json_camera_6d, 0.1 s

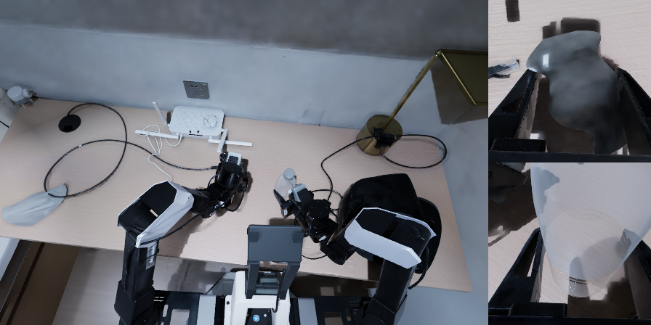R 129 83 861, -43 -60 68, 89 -41 20, 57. L -27 31 931, 19 -38 91, 97 23 -11, 56. Camera 902, 1 -44 -90
{"right": {"position": [0.129, 0.083, 0.861], "rotation": [-0.154, -0.690, -0.707, 0.891, -0.407, 0.202], "gripper": 0.057}, "left": {"position": [-0.027, 0.031, 0.931], "rotation": [0.170, -0.896, -0.411, 0.966, 0.234, -0.109], "gripper": 0.056}}

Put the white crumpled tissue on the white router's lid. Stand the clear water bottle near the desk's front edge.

{"right": {"position": [0.129, 0.083, 0.860], "rotation": [-0.154, -0.688, -0.709, 0.890, -0.408, 0.203], "gripper": 0.047}, "left": {"position": [-0.029, 0.030, 0.930], "rotation": [0.170, -0.896, -0.411, 0.966, 0.233, -0.109], "gripper": 0.045}}
